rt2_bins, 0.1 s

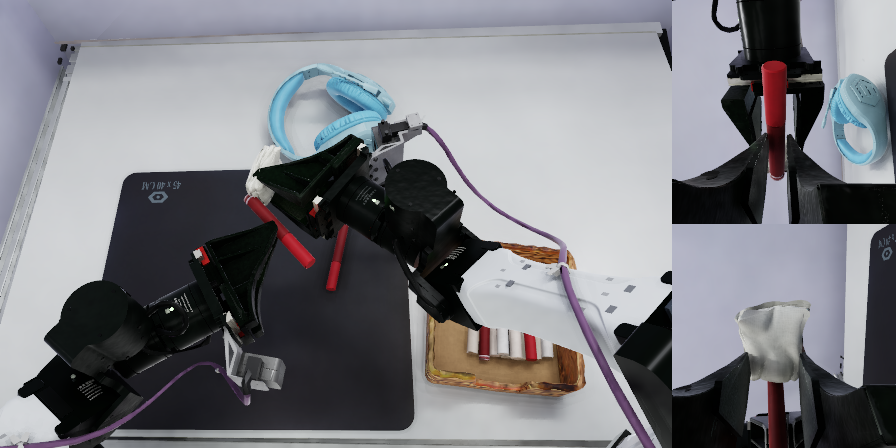R 322 86 219, 60 80 -6, -4 -4 -100, 37. L 250 80 220, 51 -86 -2, -2 1 -100, 13. Camera 10 -17 737, 44 5 -89, 2 -100 -4

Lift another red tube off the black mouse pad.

0 128 128 128 128 128 128 255 128 128 128 128 128 128 255
